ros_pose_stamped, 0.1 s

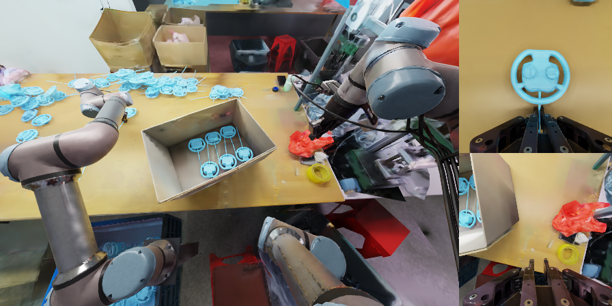R 380 -330 353, 0 0 -100, 24 -97 0, 20. L 810 700 15, 17 -1 -99, -5 -100 0, 5. Camera 75 18 755, 51 -5 -86, -5 -100 3
right_pose: {position: {x: 0.3800, y: -0.3302, z: 0.3525}, orientation: {x: 0.993, y: 0.120, z: 0.002, w: 0.001}}
right_gripper: {position: 0.0196}
left_pose: {position: {x: 0.8096, y: 0.6997, z: 0.0149}, orientation: {x: 0.996, y: -0.024, z: 0.084, w: 0.004}}
left_gripper: {position: 0.0050}

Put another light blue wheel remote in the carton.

right_pose: {position: {x: 0.3800, y: -0.3300, z: 0.3525}, orientation: {x: 0.993, y: 0.120, z: 0.002, w: 0.000}}
right_gripper: {position: 0.0195}
left_pose: {position: {x: 0.8092, y: 0.6996, z: 0.0416}, orientation: {x: 0.996, y: -0.024, z: 0.084, w: 0.004}}
left_gripper: {position: 0.0000}
